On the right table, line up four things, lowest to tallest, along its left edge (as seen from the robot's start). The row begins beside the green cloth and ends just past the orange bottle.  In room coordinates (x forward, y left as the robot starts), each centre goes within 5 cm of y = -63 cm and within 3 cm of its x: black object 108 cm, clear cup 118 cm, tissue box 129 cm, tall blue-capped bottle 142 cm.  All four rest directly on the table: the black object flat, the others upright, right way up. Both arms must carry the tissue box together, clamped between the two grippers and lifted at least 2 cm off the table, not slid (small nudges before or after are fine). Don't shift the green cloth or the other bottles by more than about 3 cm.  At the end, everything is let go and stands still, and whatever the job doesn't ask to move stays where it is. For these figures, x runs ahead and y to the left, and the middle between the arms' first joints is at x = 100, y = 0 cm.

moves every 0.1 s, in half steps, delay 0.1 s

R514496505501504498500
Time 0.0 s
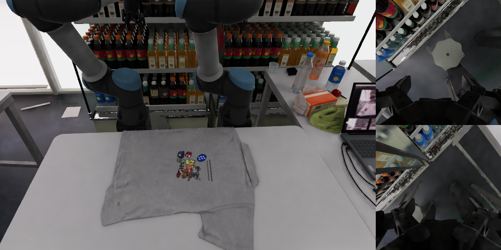C541 R558615566499600499577500436085 L432616561501600496578497438085

R548482520502514497500
R601464536505530494500
R655446544507544491500
R700434539508556486500
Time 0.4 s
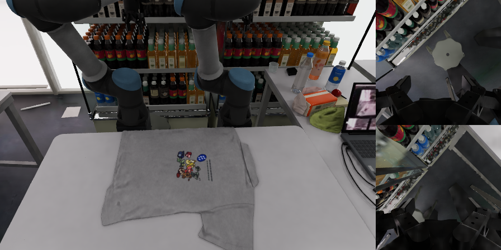C541 R569611570501600501569500428085 L432616561501600496578497438085

R734424522511562483500
R752422495509566482500
R755422468508566481500
R739430442505562484500
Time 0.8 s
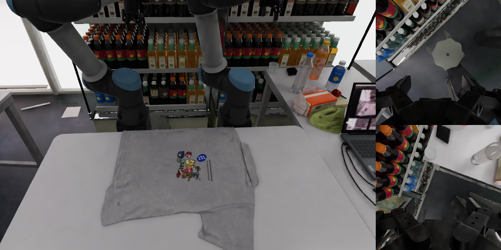C541 R616596572515599504532499405085 L432616561501600496578497438085

R706438430504554485500
R659454431503542490500
R599472450502528491500
R544490476501512496500
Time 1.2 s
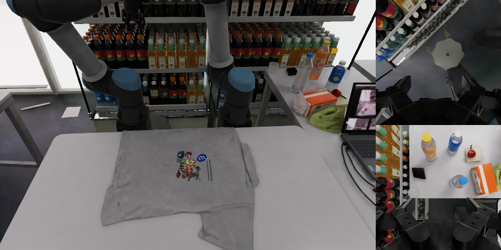C541 R645587561523597501506500400085 L432616561501600496578497438085

R511498493
hold
hold
hold
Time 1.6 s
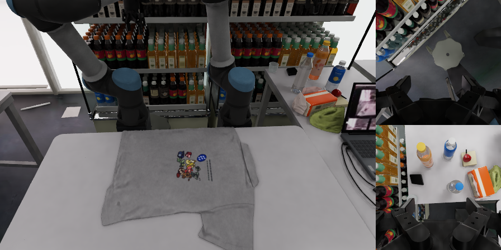C541 R649586559524597501503500400085 L432616561501600496578497438085

hold
R505522514501500506500
R516576551502500517500
R523650601504498531500
R518722640503500542500
R493768656501500551500
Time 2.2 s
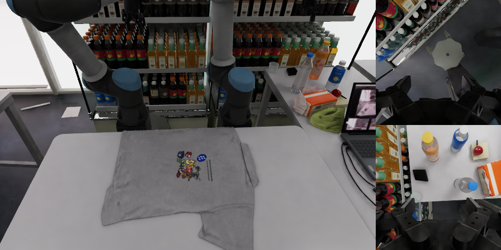C541 R652602570512599503503502400085 L432616561501600496578497438085

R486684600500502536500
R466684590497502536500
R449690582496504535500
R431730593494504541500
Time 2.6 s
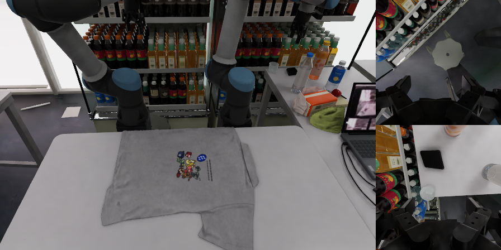C541 R649639591488599502501502400085 L432616561501600496578497438085

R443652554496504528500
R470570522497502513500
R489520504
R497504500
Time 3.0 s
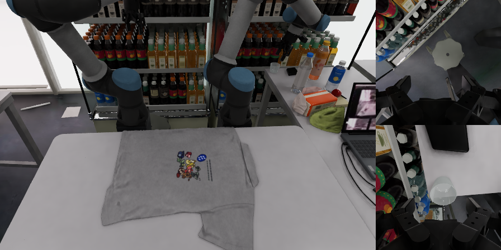C541 R641665600472596500499500400085 L432616561501600496578497438085

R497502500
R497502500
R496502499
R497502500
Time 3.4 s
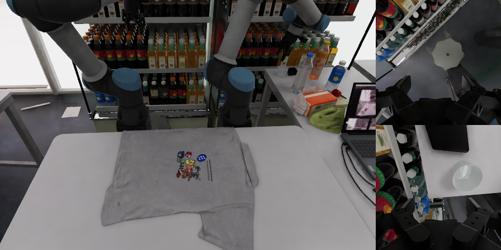C541 R641665600472596500499500400085 L432616561501600496578497438085

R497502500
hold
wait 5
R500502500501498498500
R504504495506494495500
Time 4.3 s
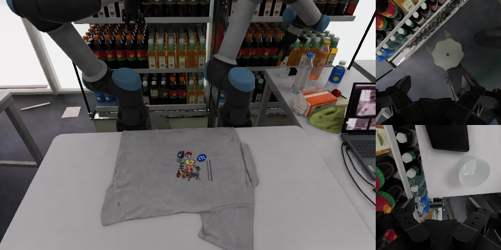C541 R641665600472596500499500400085 L432616561501600496578497438085

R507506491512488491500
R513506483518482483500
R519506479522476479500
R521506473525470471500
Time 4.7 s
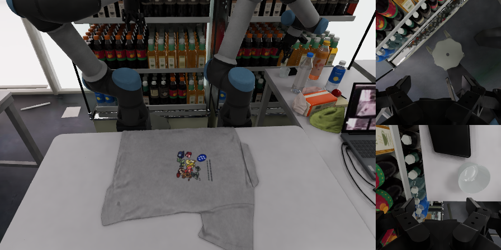C541 R642666599478597506508507401085 L432616561501600496578497438085

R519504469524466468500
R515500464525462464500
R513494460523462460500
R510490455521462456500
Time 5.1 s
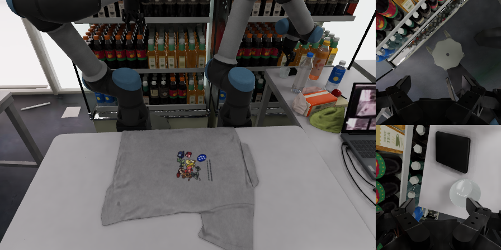C541 R645667592498598520535519408085 L432616561501600496578497438085

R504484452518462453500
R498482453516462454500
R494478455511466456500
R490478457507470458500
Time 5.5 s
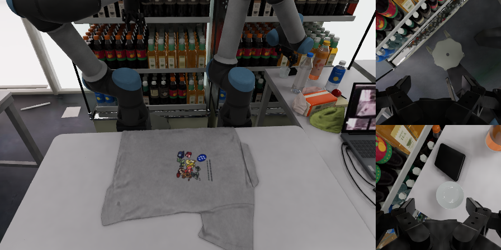C541 R645665584520593532560514422085 L432616561501600496578497438085

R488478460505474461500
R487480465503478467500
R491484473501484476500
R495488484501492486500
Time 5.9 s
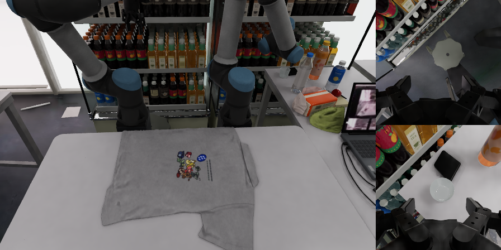C541 R643662578533587538572503431085 L432616561501600496578497438085

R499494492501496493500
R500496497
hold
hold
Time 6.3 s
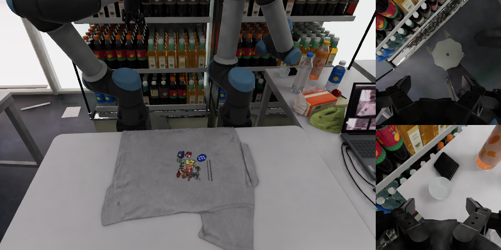C541 R642661577536585539574500433085 L432616561501600496578497438085

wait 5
R505508504498500503500
R511518509
R513526513495500506500
R512526514494500505500
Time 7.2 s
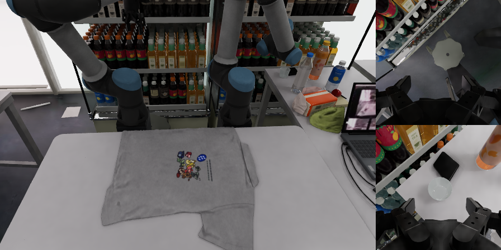C541 R644662578535586538574500433085 L432616561501600496578497438085

R512524514494500505500
R512526514495500504500
R512526514496500505500
R513526515495500506500
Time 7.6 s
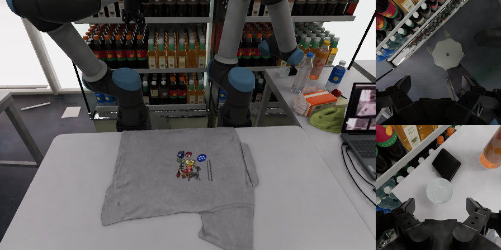C541 R646667580532588535574500433085 L432616561501600496578497438085

R513526515495500506495
R513526515494500505495
R510526513495500504494
R510524513
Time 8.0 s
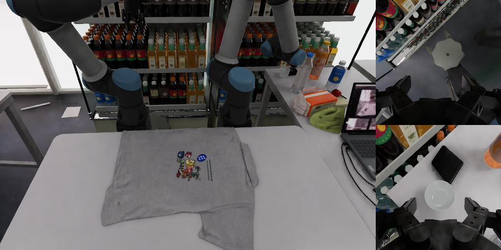C541 R648671582529590532574500433080 L432616561501600496578497438085

R507524511
R507522511
R508522509
R508520509
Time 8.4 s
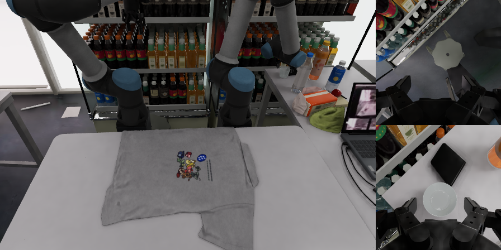C541 R649676584529591531574500433078 L432616561501600496578497438085

R508520509
R507520511
R505512506500500500460
R504502505500500500460
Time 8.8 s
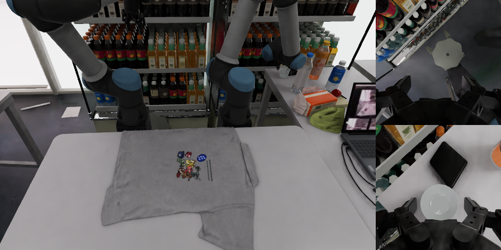C541 R650679585529591531574500433077 L432616561501600496578497438085

R500496503500500500460
R500496503500500500472
R500494503500500500482
R500494503500500500483
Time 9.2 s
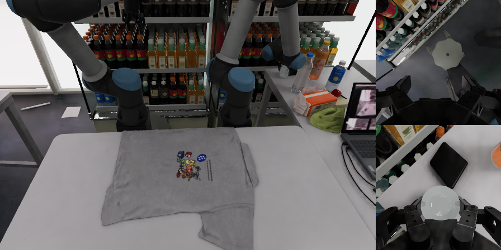C541 R651678585529591531574500433052 L432616561501600496578497438085

R497490498500500500483
R494488495500500500483
R492482491
R493480492
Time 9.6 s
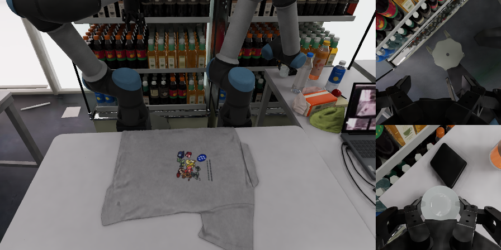C541 R650676584529591531574500433052 L432616561501600496578497438085

R492478491
R491476493
R491476493
R492476491
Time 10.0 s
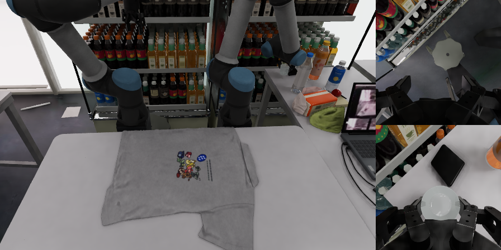C541 R649673583529591531574500433052 L432616561501600496578497438085

R492478491
R492476491
R494484495
R497494498
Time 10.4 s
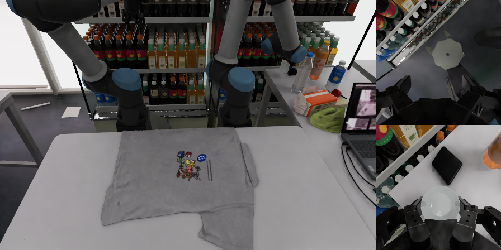C541 R647668582529591531574500433052 L432616561501600496578497438085

hold
hold
R495494484499504502490
R480478444497518500490
R462462395497532498490
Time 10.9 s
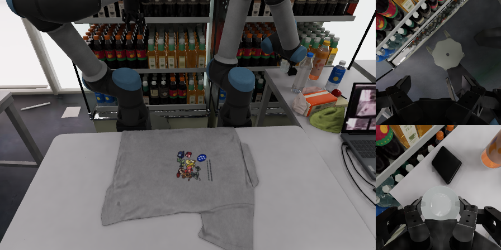C541 R646666578529591530572500430052 L432616561501600496578497438085

R448460368496542495490
R444468373496540495490
R457482411497530498490
R479494456498514499490
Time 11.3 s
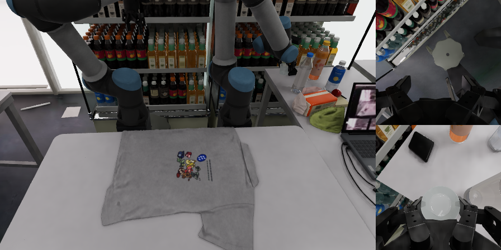C541 R638661559537590521555496417052 L432616561501600496578497438085

R496500489
hold
hold
hold
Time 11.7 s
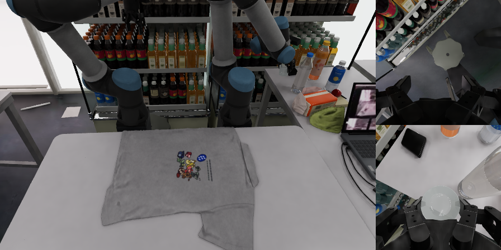C541 R636660555538590519552496415052 L432616561501600496578497438085

R506504466502514501490
R512512393503542502490
R509520332506566505490
R499522348508562503490
R496512421504534501490
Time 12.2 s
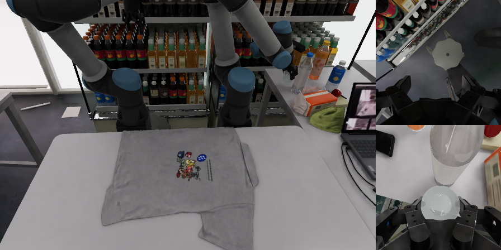C541 R637663536541591511528499404052 L432616561501600496578497438085

R497504478500510500490
R500500500
hold
hold
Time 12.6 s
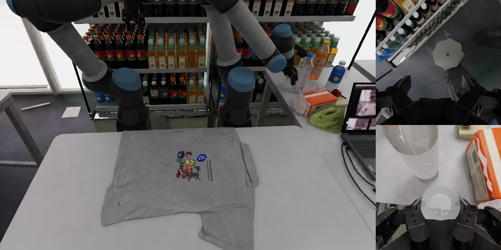C541 R637664530541591507518500402052 L432616561501600496578497438085

hold
hold
R507508501
R512518501
R513528503
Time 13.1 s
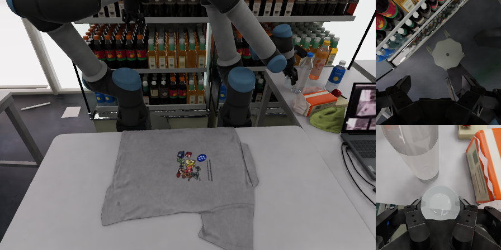C541 R638665530541591507518500402052 L432616561501600496578497438085

R513530503
R513530503
R513530503
R510530503
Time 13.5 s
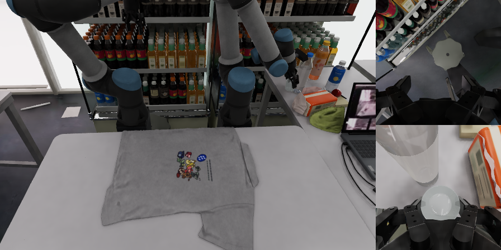C541 R640669530542591507518500402052 L432616561501600496578497438085

R510530503
R510530503
R512530501
R509526502
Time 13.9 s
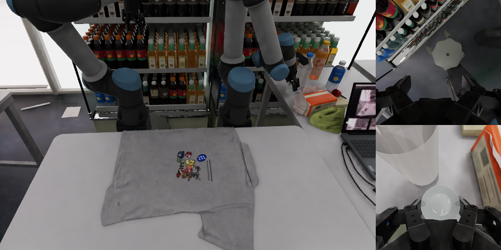C541 R643675531541591507518500402052 L432616561501600496578497438085

R507520501
R504516501
R504514501
R503508502
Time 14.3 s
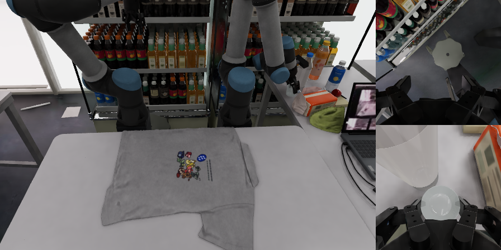C541 R644678531541591507518500402052 L432616561501600496578497438085

hold
R500500500500500500520
R500500500500500500520
R500500500500500500520
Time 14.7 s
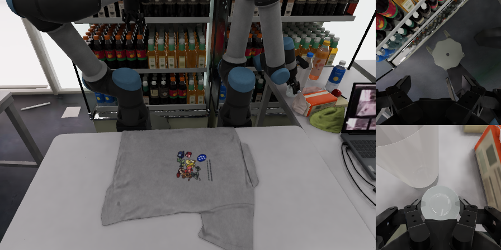C541 R645679531541591507518500402060 L432616561501600496578497438085

R500500500500500500512
hold
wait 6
R496492499
R491482498
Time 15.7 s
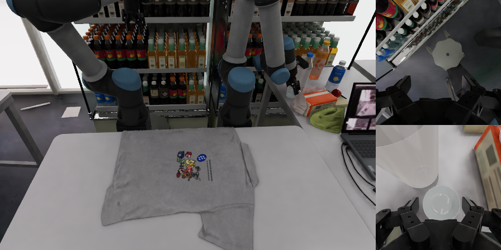C541 R644679531541591507518500402072 L432616561501600496578497438085

R488476499
R487476497
R487476497
R487474497
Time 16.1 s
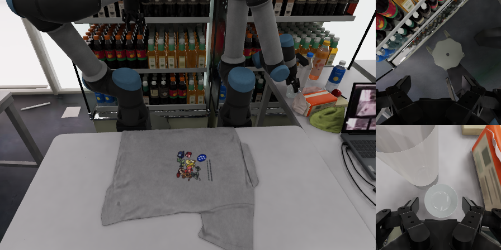C541 R643675531541591507518499402072 L432616561501600496578497438085

R488474499
R491474498
R493474499500500500508
R496472499500500500508
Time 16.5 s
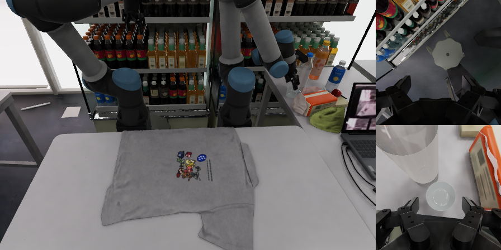C541 R641670530541591507518499402072 L432616561501600496578497438085

R496472499500500500512
R496470499501500498505
R497482500501500498505
R499490502
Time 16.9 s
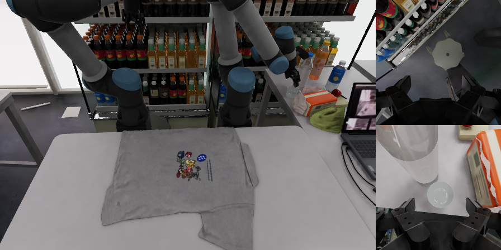C541 R640665530541591507518500402084 L432616561501600496578497438085

hold
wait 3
R505492506503504502500
R514472521508512506500
R524444541515524509500
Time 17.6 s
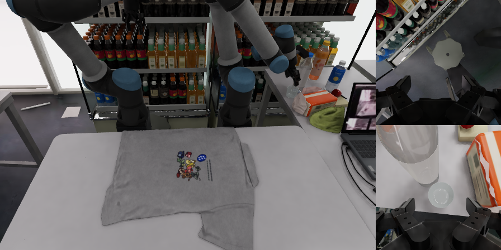C541 R640664531541591508517501401084 L432616561501600496578497438085

R526420558519532512500
R519410563520536513500
R510414559517532513500
R502438540513524510500
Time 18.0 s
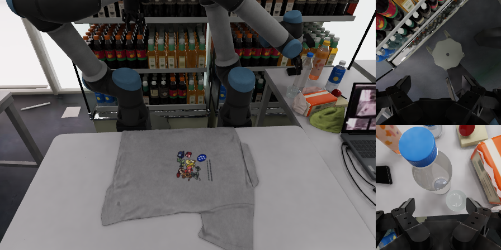C541 R644649541535593511494514401084 L432616561501600496578497438085

R500470520506512505500
R499492504
hold
hold
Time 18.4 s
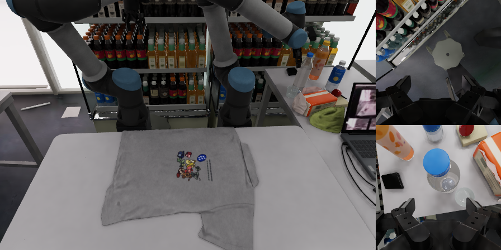C541 R644645544534594512489516402084 L432616561501600496578497438085

hold
R503498500499502502500
R510490500501512508500
R521478499503528515500
R531466499506542522500
R536456495508554526500
R538448494505560529500
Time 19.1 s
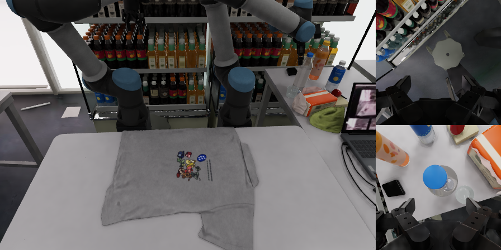C541 R648640544526596508470516406084 L432616561501600496578497438085

R535444491504566531500
R532442492500564530500
R526444490499562527500
R520450490497552523500
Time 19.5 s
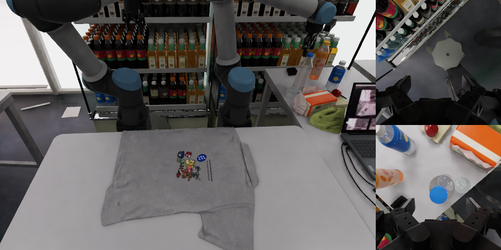C541 R654630542510599503433509426084 L432616561501600496578497438085

R513460490497542518500
R508474493497526510500
R504490495499512504500
hold
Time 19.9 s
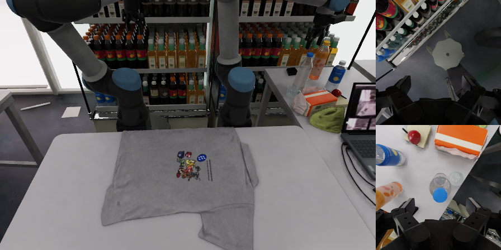C541 R656623541500600500417501444084 L432616561501600496578497438085

hold
hold
hold
R500514500499500502489
R499524502499500502489
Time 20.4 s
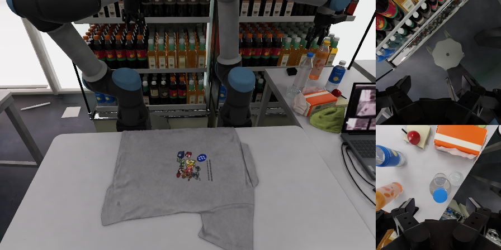C541 R656623541500600501417500444084 L432616561501600496578497438085

R499534502500500500479
R499534502500500500489
R499532502500500500485
R499528502500500500495
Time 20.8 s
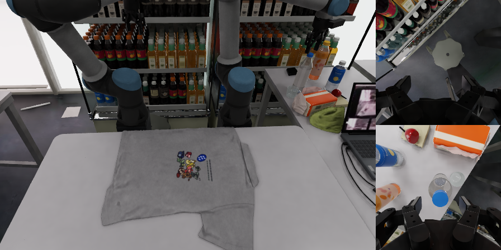C541 R656629541500600500417500444062 L432616561501600496578497438085

R499526502500500500492
R499526502
R499526502500500500492
R499526502500500500495
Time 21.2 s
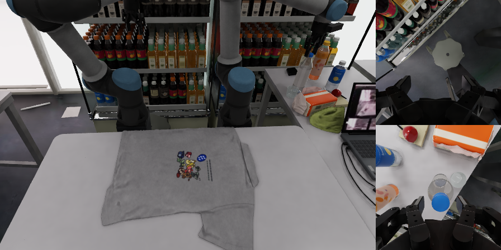C541 R656633541500600500417500445054 L432616561501600496578497438085

R499514502500500500460
R499504502499500502460
R499496502500500500460
R499496502500500500469
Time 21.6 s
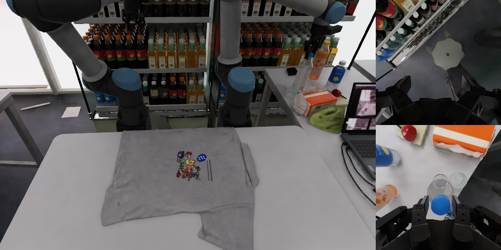C541 R656635541500600500417500445034 L432616561501600496578497438085

R499496502500500500479
R499494502500500500480
R500486500500500500480
R500480500
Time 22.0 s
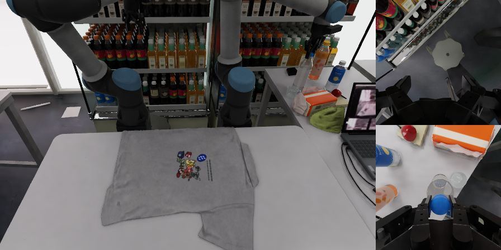C541 R656634541500600500417500445028 L432616561501600496578497438085

R500472500
R500468500
R500464500
R500462500
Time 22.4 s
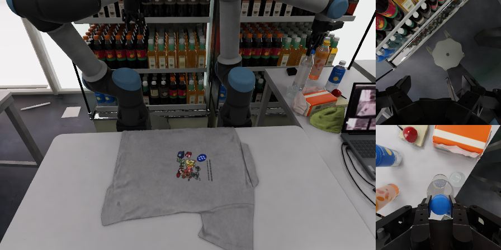C541 R656630541499600500417500445028 L432616561501600496578497438085

R500462500
R500462500
R499476502
R500488500
